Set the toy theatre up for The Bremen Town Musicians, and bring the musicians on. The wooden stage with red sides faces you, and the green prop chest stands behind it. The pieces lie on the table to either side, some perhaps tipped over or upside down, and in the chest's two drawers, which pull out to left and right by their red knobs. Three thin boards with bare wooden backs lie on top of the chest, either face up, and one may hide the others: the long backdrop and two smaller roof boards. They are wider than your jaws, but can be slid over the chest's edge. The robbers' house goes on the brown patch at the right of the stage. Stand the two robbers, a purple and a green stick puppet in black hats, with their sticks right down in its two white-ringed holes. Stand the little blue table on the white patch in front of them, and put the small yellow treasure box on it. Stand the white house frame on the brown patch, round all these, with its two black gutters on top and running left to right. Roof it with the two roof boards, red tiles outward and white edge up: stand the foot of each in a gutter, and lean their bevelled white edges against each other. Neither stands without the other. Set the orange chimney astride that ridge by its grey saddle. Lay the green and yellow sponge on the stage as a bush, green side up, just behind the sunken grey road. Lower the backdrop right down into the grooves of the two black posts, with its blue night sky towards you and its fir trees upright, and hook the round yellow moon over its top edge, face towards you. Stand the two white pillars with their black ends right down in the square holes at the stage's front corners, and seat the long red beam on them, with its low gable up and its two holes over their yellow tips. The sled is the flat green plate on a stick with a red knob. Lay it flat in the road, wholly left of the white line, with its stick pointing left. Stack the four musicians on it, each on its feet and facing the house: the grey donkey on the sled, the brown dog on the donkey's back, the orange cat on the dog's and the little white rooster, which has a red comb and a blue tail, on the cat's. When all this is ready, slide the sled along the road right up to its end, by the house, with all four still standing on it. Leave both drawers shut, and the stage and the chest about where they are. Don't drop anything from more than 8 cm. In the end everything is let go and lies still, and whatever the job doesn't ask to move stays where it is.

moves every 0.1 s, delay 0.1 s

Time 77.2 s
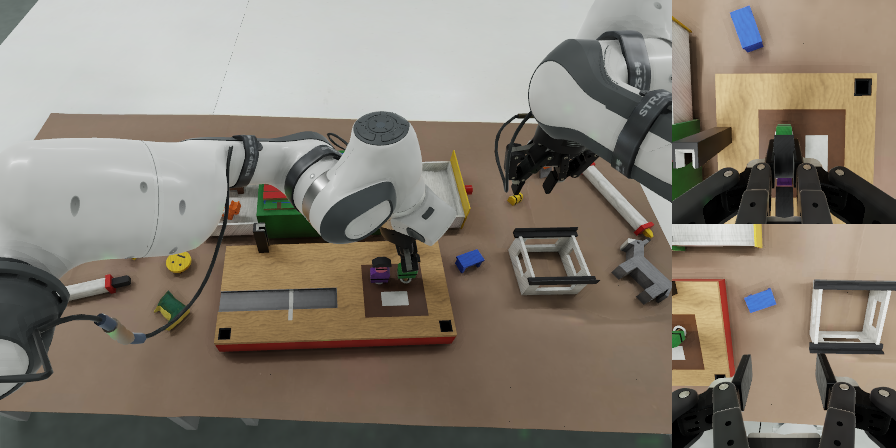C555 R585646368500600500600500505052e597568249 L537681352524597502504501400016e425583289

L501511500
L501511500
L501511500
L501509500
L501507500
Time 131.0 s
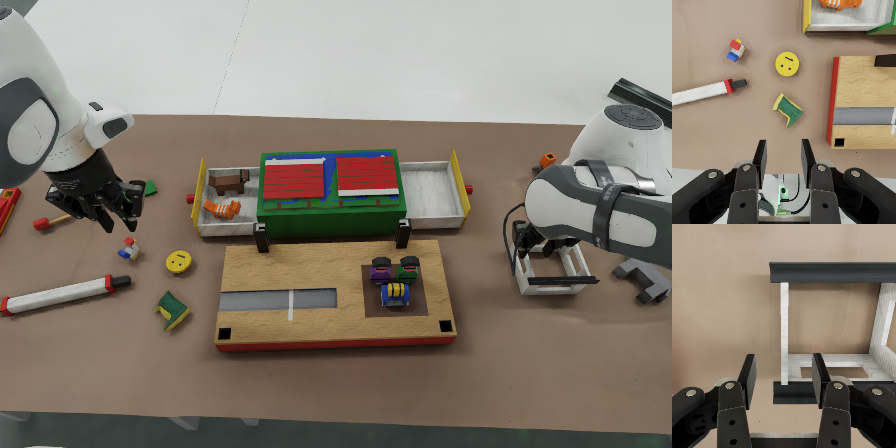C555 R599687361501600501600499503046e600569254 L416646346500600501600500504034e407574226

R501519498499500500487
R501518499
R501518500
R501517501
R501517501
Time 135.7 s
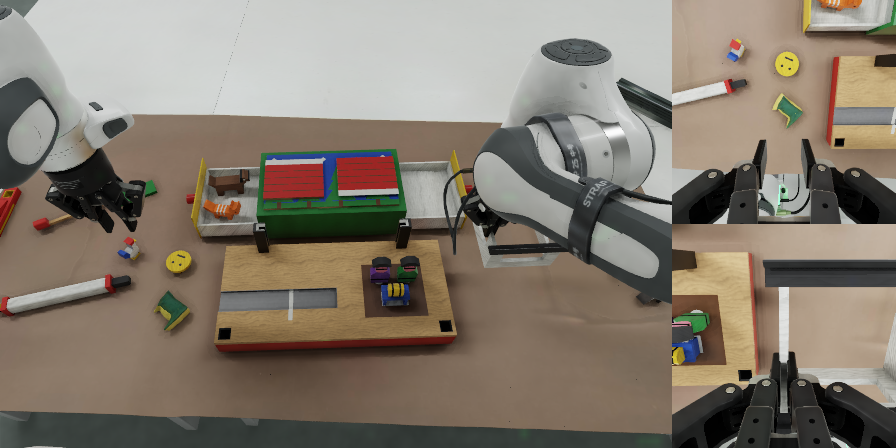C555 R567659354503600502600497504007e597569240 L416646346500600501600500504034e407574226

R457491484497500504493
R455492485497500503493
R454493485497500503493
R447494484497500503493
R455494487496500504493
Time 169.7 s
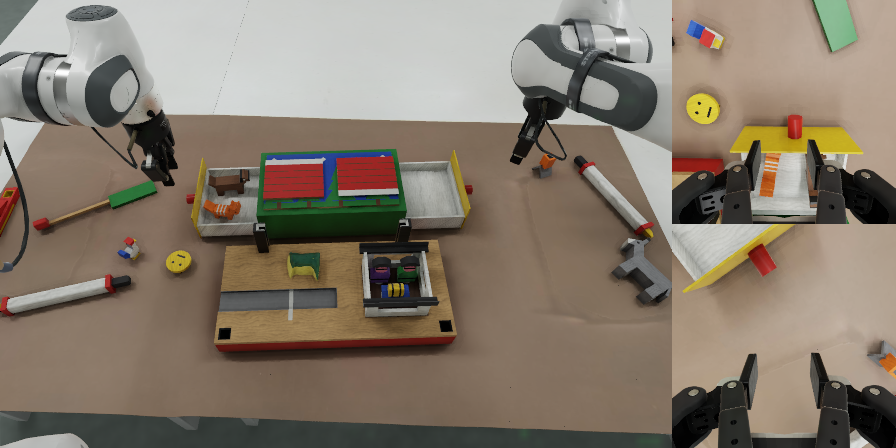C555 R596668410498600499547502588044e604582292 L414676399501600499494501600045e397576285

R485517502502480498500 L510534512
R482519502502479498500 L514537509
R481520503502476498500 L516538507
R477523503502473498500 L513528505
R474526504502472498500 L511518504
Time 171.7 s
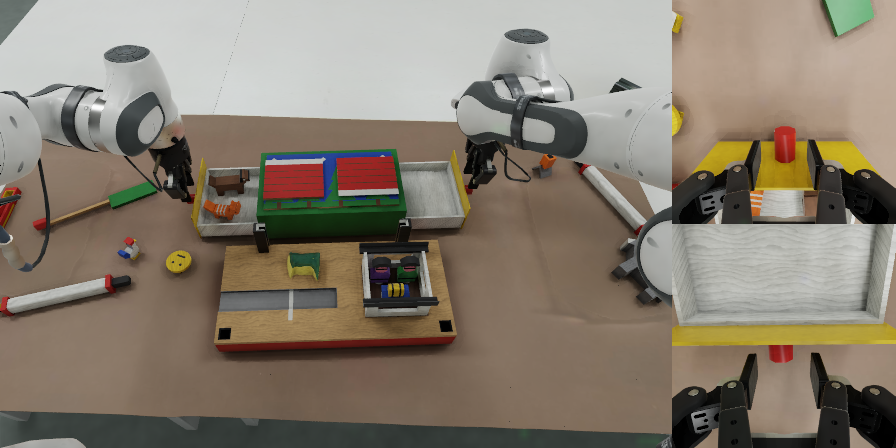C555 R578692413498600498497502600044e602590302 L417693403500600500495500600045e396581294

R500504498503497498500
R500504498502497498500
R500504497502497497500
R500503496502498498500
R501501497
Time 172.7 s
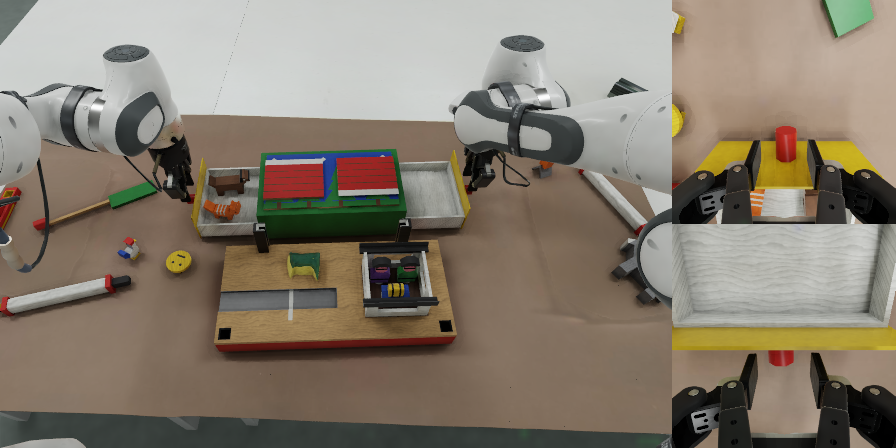C555 R578693413500600500495500600044e601589301 L417693403499600500495500600045e396581294

hold
R498502500
R499502500
R499502501
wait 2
R499501502
R499501502
R499501502
R494501501 L505500501
R488501500 L511500502
R483501499 L516500503
R480501498 L519501504
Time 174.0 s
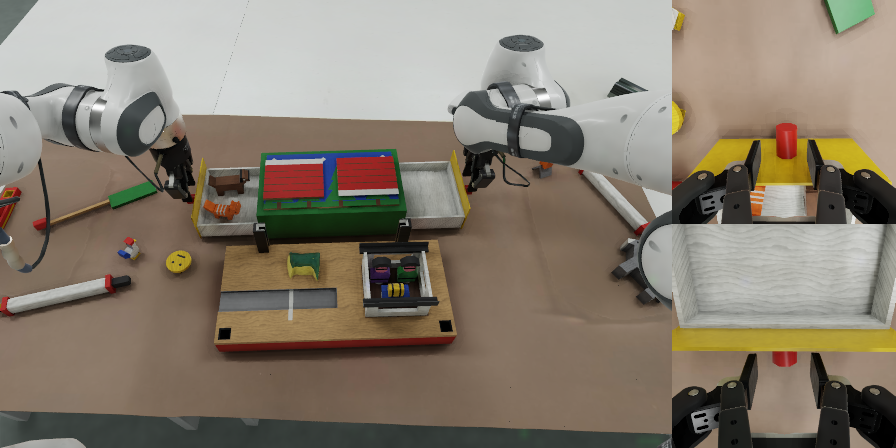C555 R577693412500600500494500600044e600588301 L419693402500600500495500600045e397581294

R471501498 L528501505
R463501498 L536502507
R455501498500503500500 L545502508
R450501498500503500500 L551503510
R448501500500503500500 L552504511
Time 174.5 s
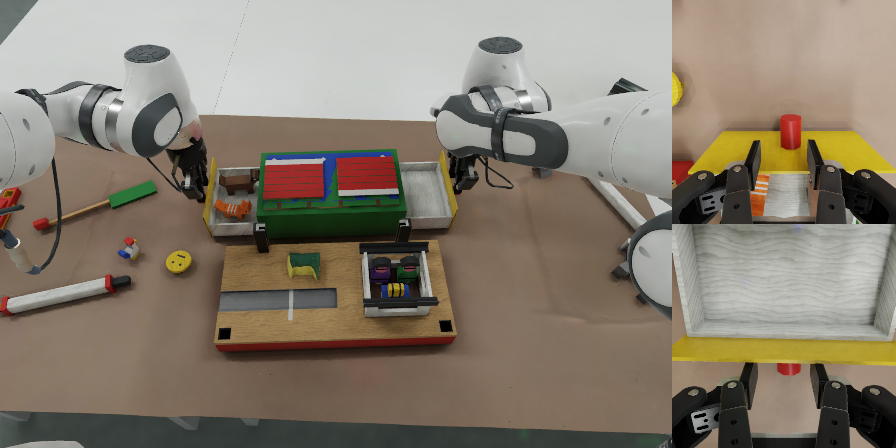C555 R567693410500600500492500600044e597589301 L429692402500600501495499600045e399581294

R451501502499503500500 L549505512
R465501503499503500500 L536506512
R471501504499503500500 L532506512
R476501504499503499500 L528506512
R477500504499504499500 L526506511
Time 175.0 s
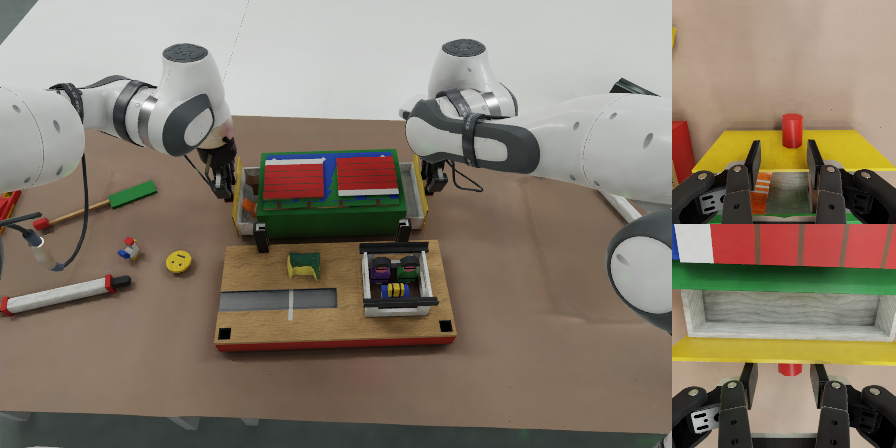C555 R552693409499600501492499600044e593590302 L443692402500600501495499600045e402583297

R477500503499504499500 L525506511
R482500503499503499500 L520506510
R485500503499503499500 L518506510
R487500503499503499500 L516506509
R488500503499503499500 L515506509
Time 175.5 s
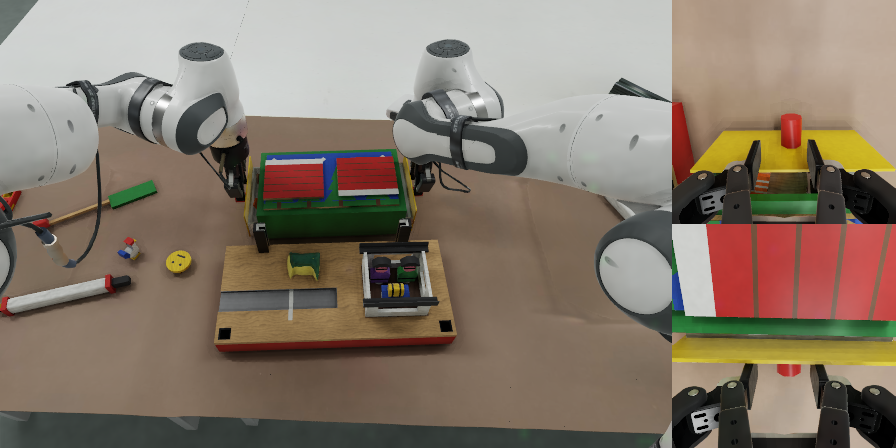C555 R546693409500600501492499600044e591591303 L449692403500600501495499600045e404584299

R487499503499503499500 L516506509
R486499503499503499500 L517506509
R485499503499503499500 L517506509
R488499503499503499500 L515506509
R491499503499503499500 L511506508
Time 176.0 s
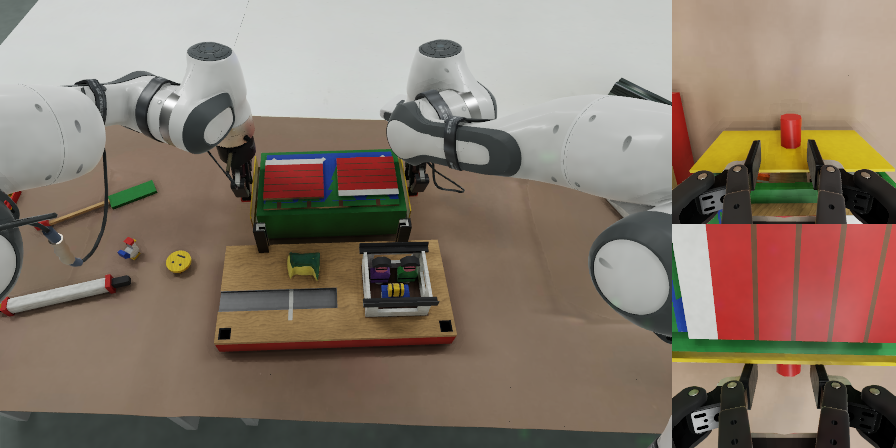C555 R543693409500600501492499600044e590592303 L452692403500600501495499600045e404585300

R494499504499504499500 L509506508
R495499504499504499500 L507506508
R496499504499503499500 L507506508
R496500503 L507506508
R497500503 L506505507
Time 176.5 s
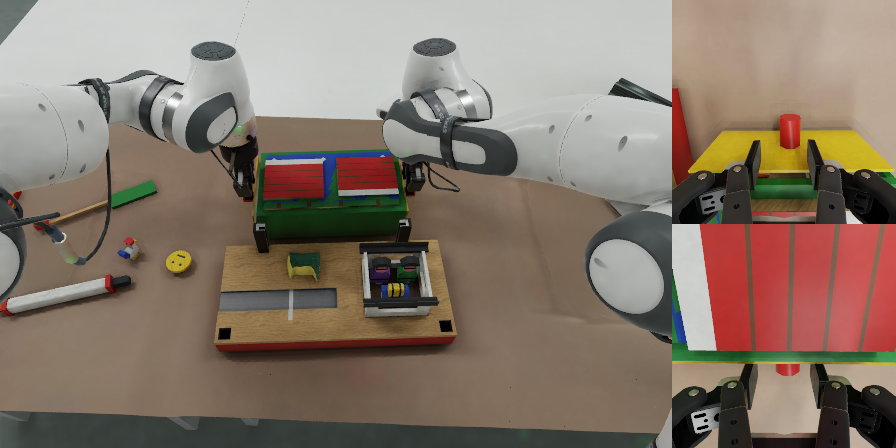C555 R542693409501600501494499600044e589593304 L453692404500600501495499600045e405585301

R498501502 L505504506
L502503504
hold
hold
L500497498
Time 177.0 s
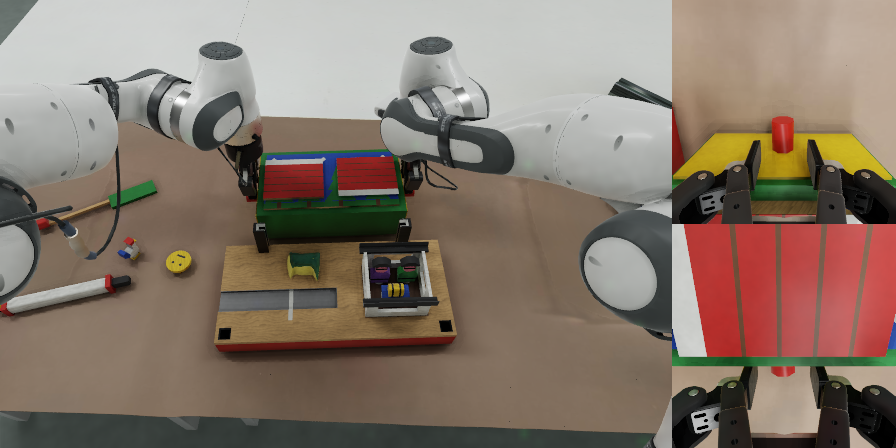C555 R541693410501600500495500600044e589594305 L455694405500600500495500600045e406588303

L500497498
L500497498
L500497498
L500497498
L500497498
L500497498
L500497498
R508491499 L492489497500501499526
R516483499 L483482496500501499526
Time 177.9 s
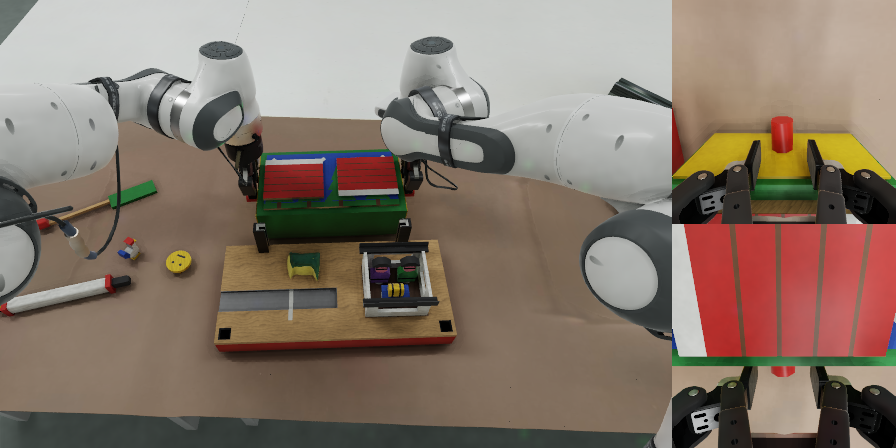C555 R541693410501600500495500600044e589594305 L455693406499600500495500600045e406587303

R521469500 L479469495500501499525
R525456499 L475460493499501499512
R527448498 L473454492
R525444497 L474451492
R518460495494502504500 L496466495
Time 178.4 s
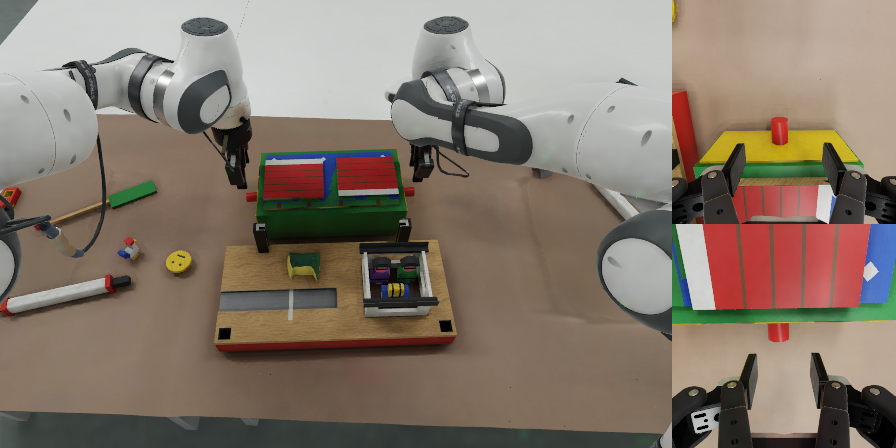C555 R547682412502600502496498600044e591591303 L450681406499600502495498600071e405584298

R512478494490505508500 L517483497497501499500
R508494495488507510500 L532498499497501498500
R506503498487508512500 L544508501497500498500
R504507500487509513500 L548511505497499498500
R501507502487509513500 L546512508497499499500
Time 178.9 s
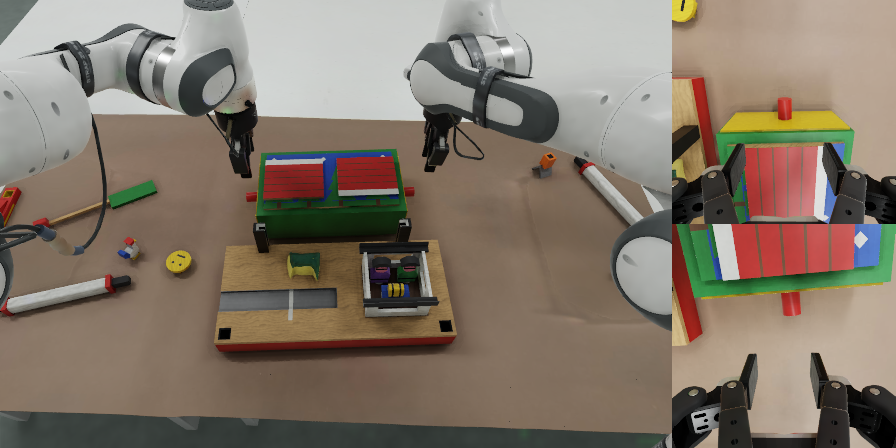C555 R551674409495600493505507600044e594590302 L457672404499600503496497600071e407582295

R501506502487509513500 L544512510497499499500
R499504502487510513500 L543511512497499500500
R499503502487511513500 L540511513
R499502502487512513500 L541510514
R499502502487512513500 L543510514
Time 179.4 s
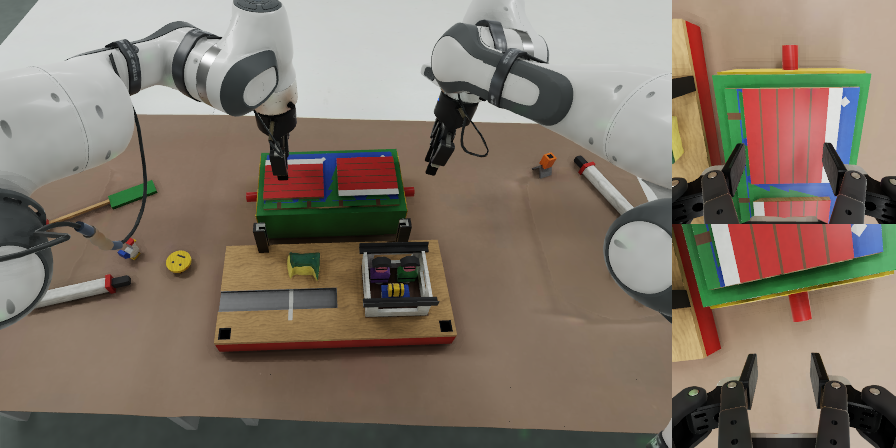C555 R552677409480596481514522596044e597595308 L476672403500600502496498600071e413587301

R499501501487511512500 L541511514
R498501501487512513500 L542513514
R498501501486513514500 L542516514
R498501502488511513500 L535516514
R499501502486512514500 L523527514
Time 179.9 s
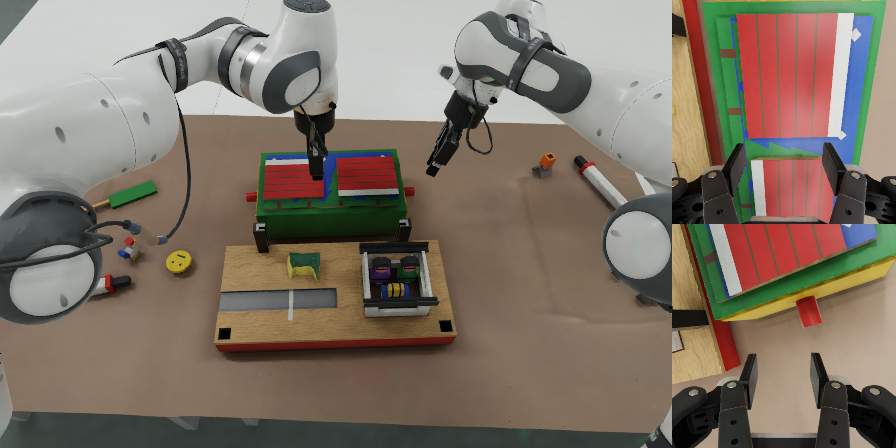C555 R552678408465589472524538589044e601601312 L493673404501600501496499600071e420595307

R498501502486513514500 L511535514
R498500502488511512500 L501534513
R499500502487512513500 L496526513
R498500501485514514500 L495517513
R498499501483515516500 L495510512
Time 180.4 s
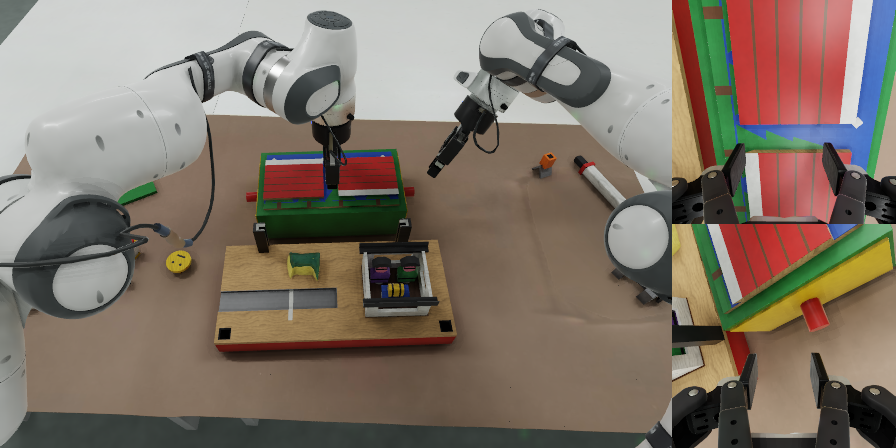C555 R553680408449579466530554579044e606606315 L499681404500600499496501600071e425601311

R500500502482516517500 L496508511
R501501503482517518500 L496508511
R501501503482517518500 L496509510
R501501502482517518500 L497509509
R500501500482517518500 L498508507
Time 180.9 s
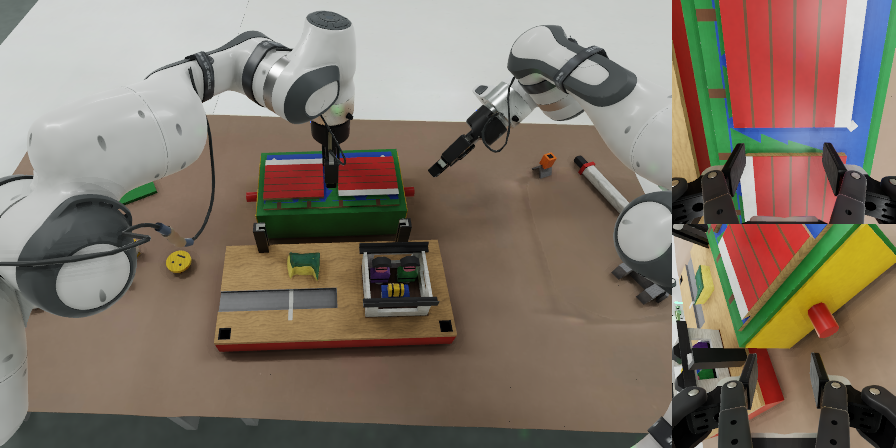C555 R554681408429561464532573560044e613611318 L498681406499600500496500600071e425601311

R500501498482517517500 L499505505
R500501497481517517500 L499502502
R501501498482517517500 L499498501
R501502499482517517500 L499497499
R501503500482518516500 L499497498
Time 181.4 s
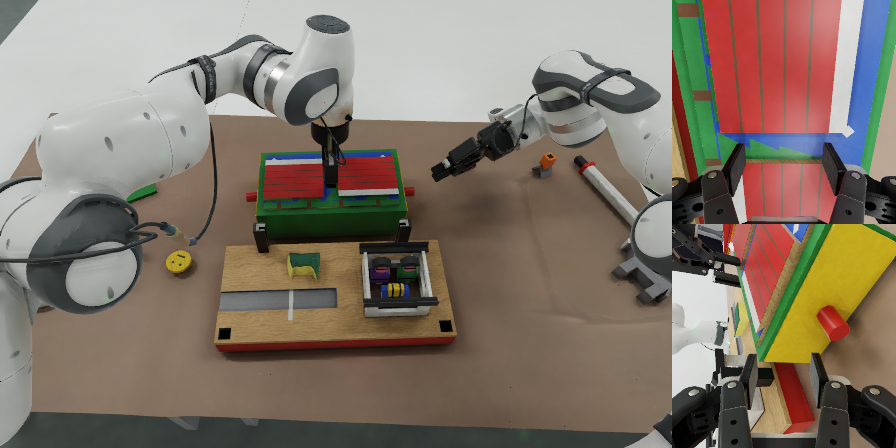C555 R554682407413537468525589537044e620615318 L498683408500600500495500600071e425603313

R502504501482519516500 L499498498
R502505501482519516500 L499499497
R503505501482519516500 L499499497
R503505501482519516500 L499499497
R504505502482519516500 L499499497
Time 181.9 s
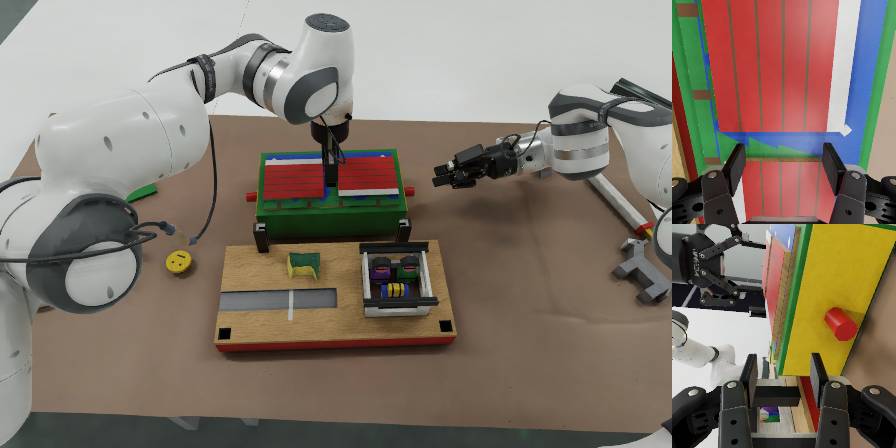C555 R555683407403514481511598514044e627616317 L498683408500600500495500600071e425603313

R503505502486514511500 L499499497
R503504502491510507500 L498500497
R502502503495507503500 L498500498
R501500505497505502500 L498500498
R501500505498505501500 L498500498
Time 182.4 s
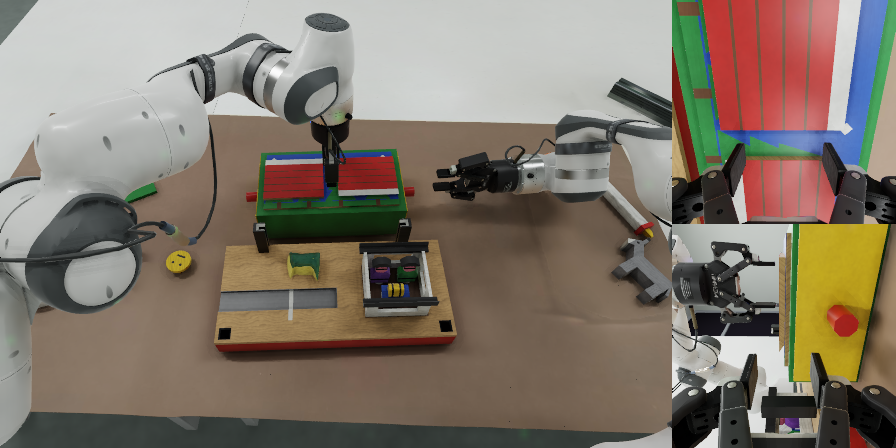C555 R556685406400501491501600501044e631616315 L498683408500600500495500600071e425603313

R502500505498505501500 L498500498
R502501503499504500500 L498500498
R503501500 L498499498
R502500499 L498499498
R502499498 L499498499
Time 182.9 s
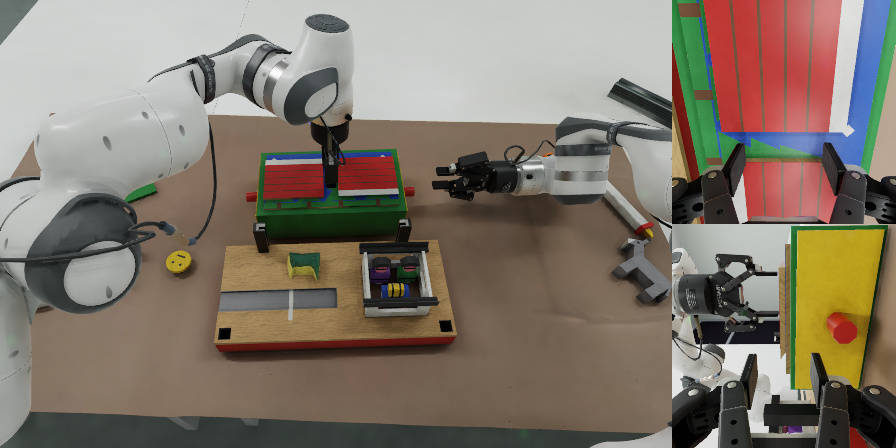C555 R556685408400500495500600499044e631616315 L498683407500600500495500600071e425603313

R501499498
hold
hold
hold
R499502500
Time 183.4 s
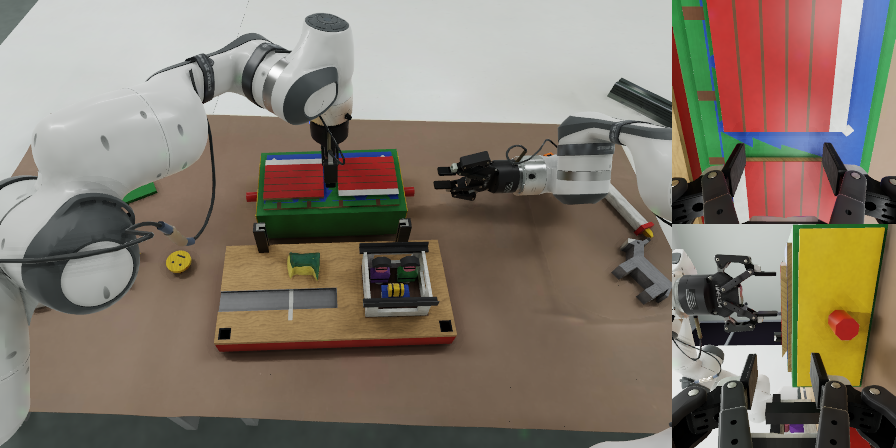C555 R556684407400501495501600499044e631614314 L498683407500600500495500600071e425603312

R499502501
R499502501
R498502501
R498501501
R498501501
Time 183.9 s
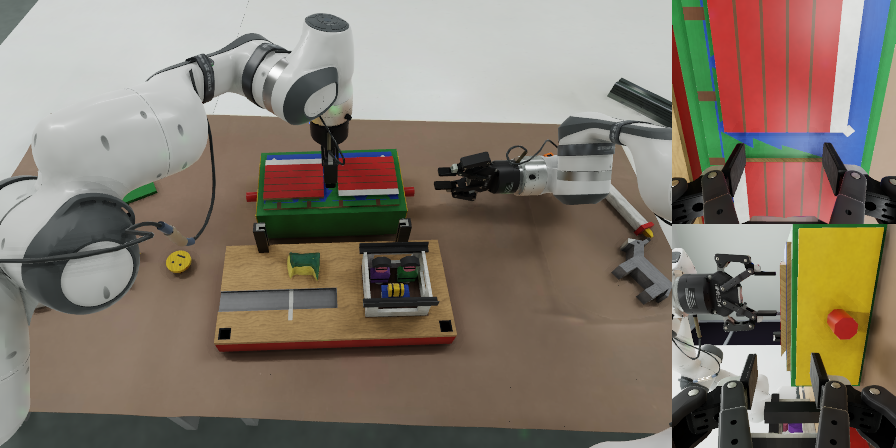C555 R556684407400501495501600499044e631614314 L498683407500600500495500600071e425603312

R499501501
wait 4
L500503501
L500506501
L500509501
L501511501
L502512501
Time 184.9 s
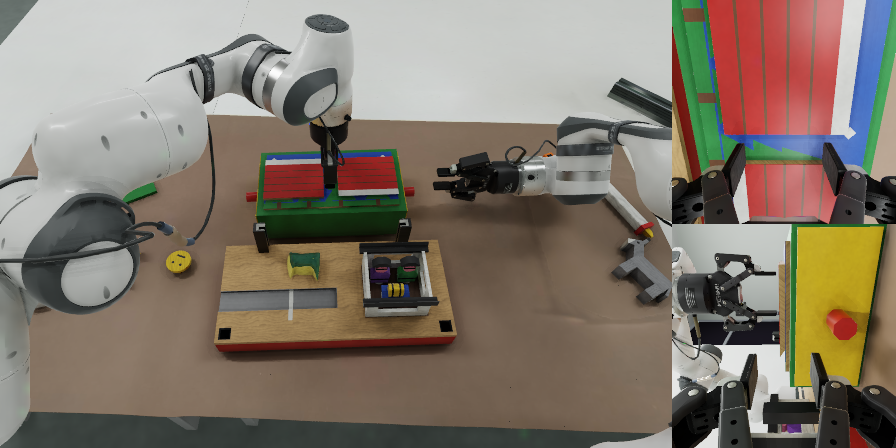C555 R556685407400501495501600500044e631614314 L497683407499600499495501600071e425603312

L503513503
L506511504
L509510505
L514508506
L518507507
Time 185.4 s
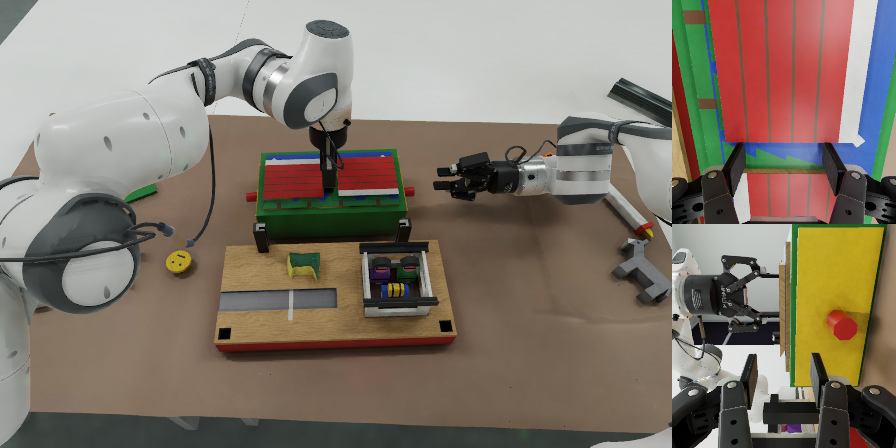C555 R556684407400501495501600500044e631614314 L497685406498600498495502600071e425603313

L523506507
L526506509
L527505510
L526505510
L525505510
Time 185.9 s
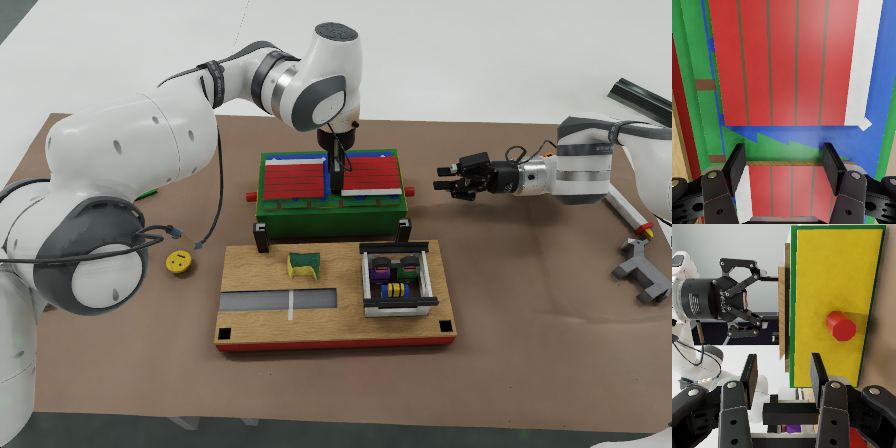C555 R556685408400501495501600500044e631614314 L502686406499600499496501600071e427605313

L524505509
L524505509
L524505509
L521505509
L518505508
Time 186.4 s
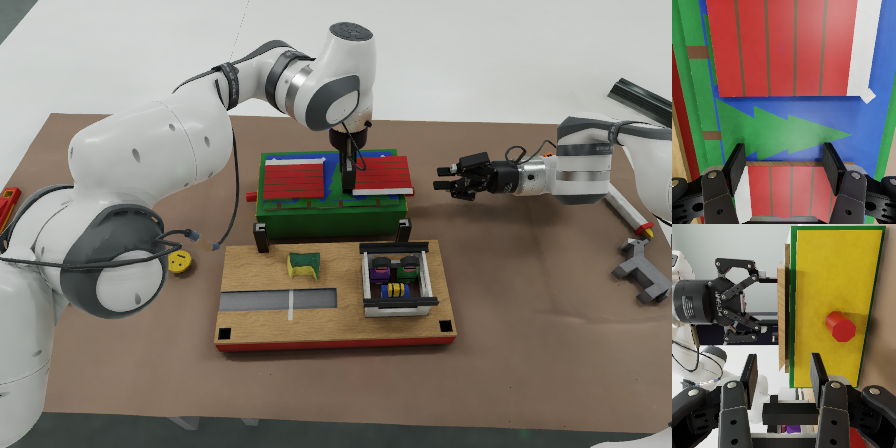C555 R556685408400501495501600500044e631615315 L508686406500600499496501600071e431609314

L515504508
L514503507
L503499506
L494496505
L484497504
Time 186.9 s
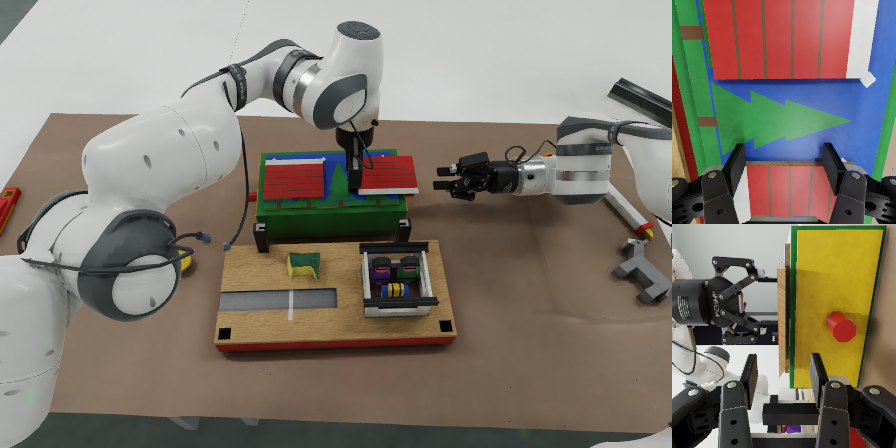C555 R556685408400501495501600500044e631615315 L510686407500600499496501600071e433612315

L479497502
L477497499
L480498497
L485500496
L489502495
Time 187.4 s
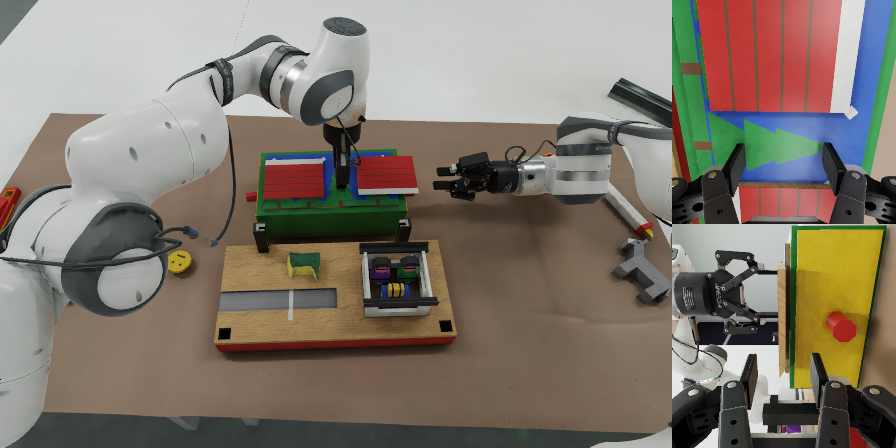C555 R556685408400501495501600500044e631615315 L503685409498600499493500600071e430609315

L492503495500502498500
L493504495500502497500
L494504496500502497500
L495503496500502497500
L498501496500502497500
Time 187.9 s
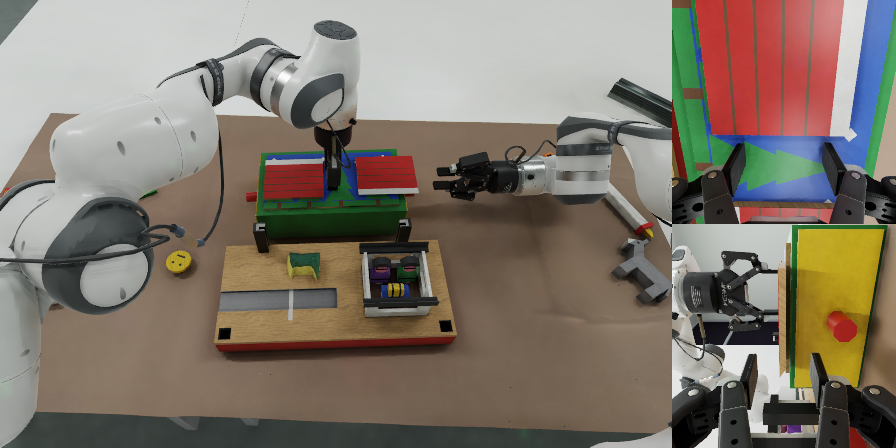C555 R556685408400501495501600500044e631615315 L498686408497600500493500600071e427606314

L501500496500502497500
L503500496500502497500
L504500497500502496500
L504500498500502496500
L503500498500501497500
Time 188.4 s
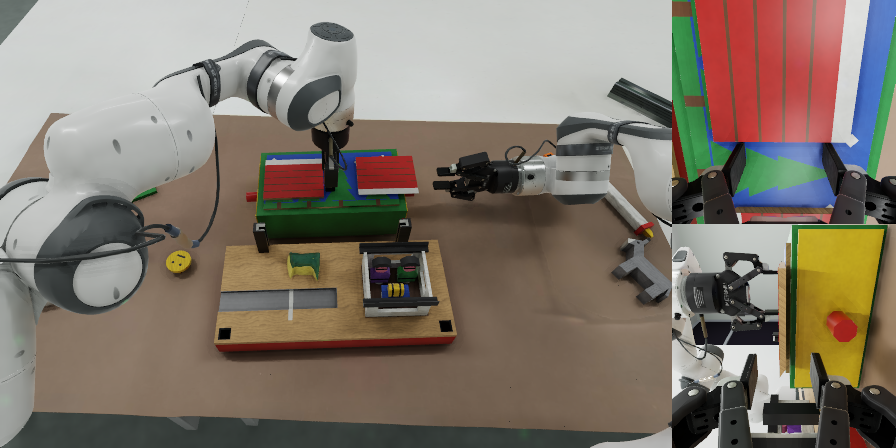C555 R556685408400501495501600500044e631615315 L498687408498600500494500600071e426604313

L502500498
L501500498
hold
hold
hold
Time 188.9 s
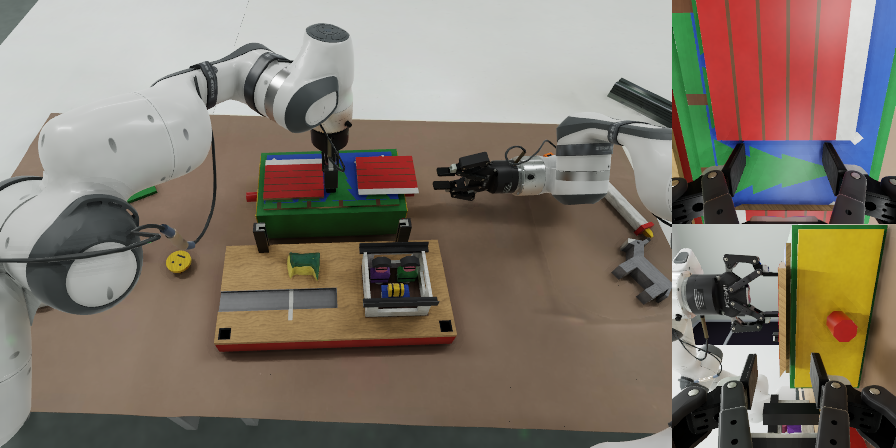C555 R556685408400501495501600500044e631615315 L498687407500600500495500600071e425603313

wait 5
L498500501
L495501501
L490501500
L485501499
L481502498
L479502497
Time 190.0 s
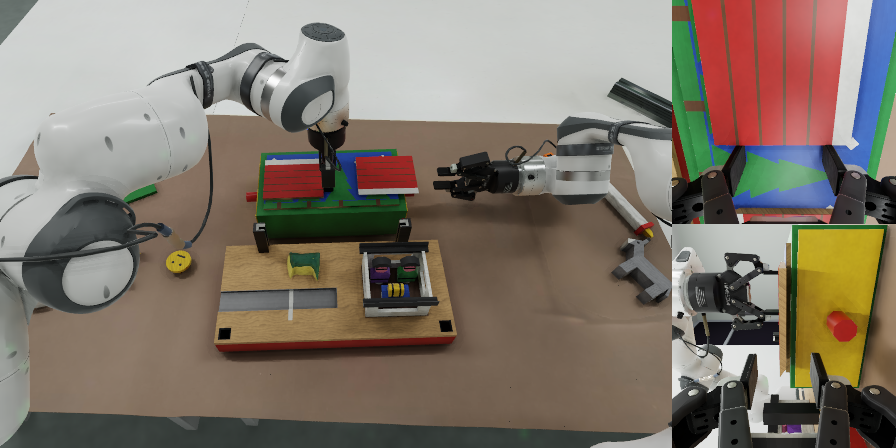C555 R556684408400500495500600500044e631615315 L496687408500600500495500600071e424602312

L478502495
L479502495
L484502495
L486502495
L488502495
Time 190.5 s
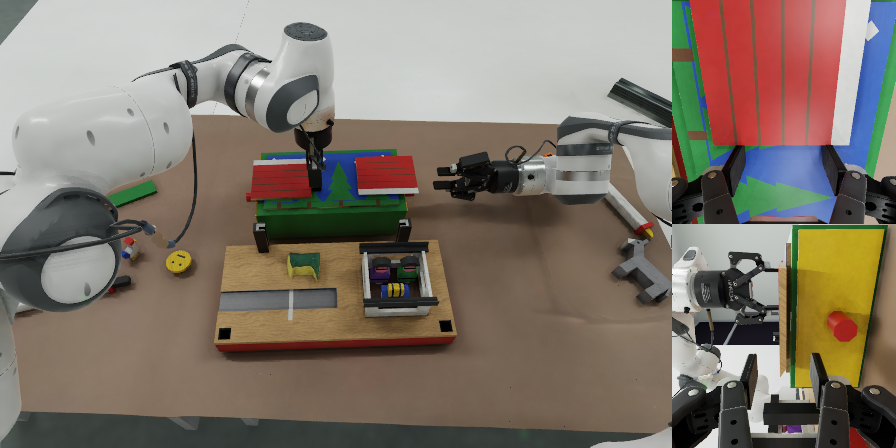C555 R556684408400500495500600500044e631615315 L490687408501600500495500600071e421599311

L488502495
L489502496
L490501496
L491501496
L491501497
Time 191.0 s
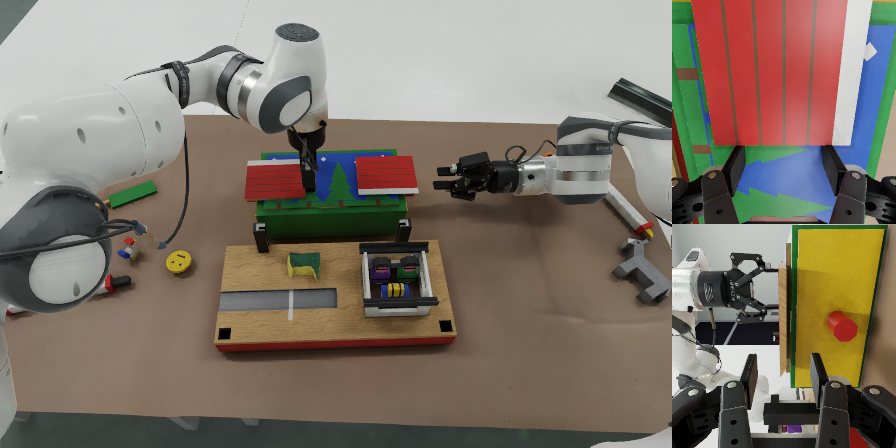C555 R556684408400500495500600500044e631615315 L487687407500600500495500600071e419597310

L492500497
L494500497
L496500497
L497500498
L498500498
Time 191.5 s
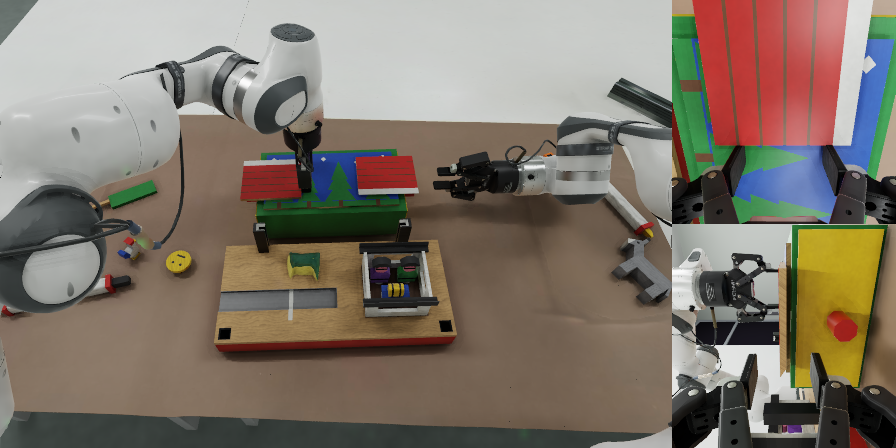C555 R556684408400500495500600500044e631615315 L485687407500600500495500600071e418596309

L499500498
hold
hold
hold
hold
